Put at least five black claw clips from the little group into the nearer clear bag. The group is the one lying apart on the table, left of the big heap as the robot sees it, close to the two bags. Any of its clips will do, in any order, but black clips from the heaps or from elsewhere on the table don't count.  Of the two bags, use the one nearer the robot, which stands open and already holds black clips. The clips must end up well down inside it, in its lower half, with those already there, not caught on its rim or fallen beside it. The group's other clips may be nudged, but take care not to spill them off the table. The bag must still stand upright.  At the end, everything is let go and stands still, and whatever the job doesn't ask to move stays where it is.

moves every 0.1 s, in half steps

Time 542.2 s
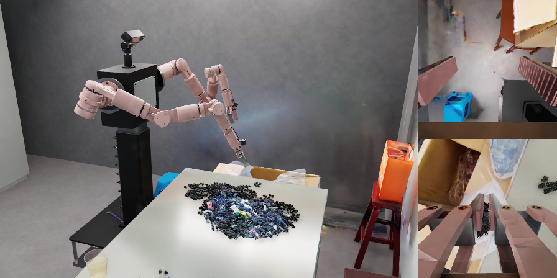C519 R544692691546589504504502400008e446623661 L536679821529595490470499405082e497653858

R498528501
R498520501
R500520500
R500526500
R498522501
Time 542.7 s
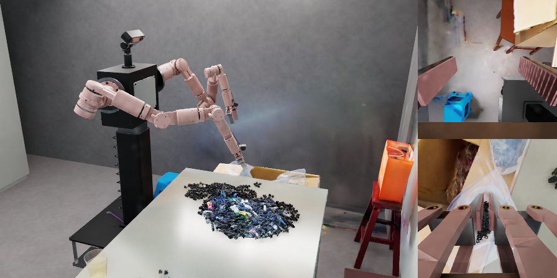C519 R544699691546589504504502400008e445625662 L536679821529595490470499405082e497653858

R498516501
R500516500
R500510500500500500514
R500502500500500500507
hold
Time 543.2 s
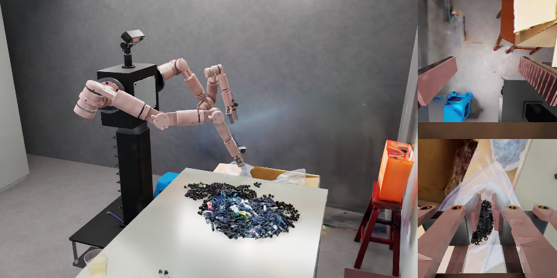C519 R544701691546589504504502400015e445625662 L536679821529595490470499405082e497653858

hold
hold
hold
R500488500
R500476500
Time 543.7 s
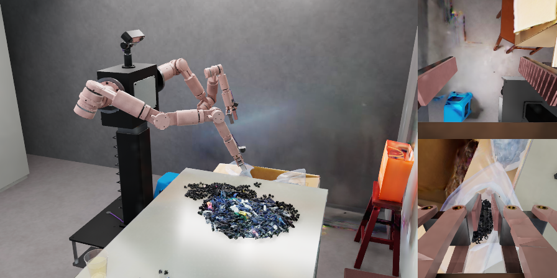C519 R543700692545589504504502400015e445625662 L536679821529595490470499405082e497653858

R500472500
R500472500
R503476501
R502476499500500500516
R500474500500500500516
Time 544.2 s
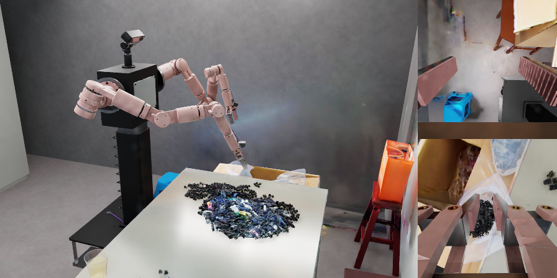C519 R543693692545589504505502400024e446624662 L536679821529595490470499405082e497653858

R500472500500500500511
R500472500
R502476499
R502476499500500500516
R502474499500500500516
